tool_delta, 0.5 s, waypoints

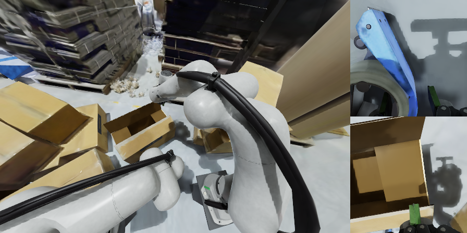R -46 684 589, -7 99 12, 81 -1 59, 0. L 93 1122 114, 0 100 -1, 89 1 46, 53. Camera 1163, 8 82 56, 100 -9 0

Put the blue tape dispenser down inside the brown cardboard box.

R500500500 L500500504500500500495
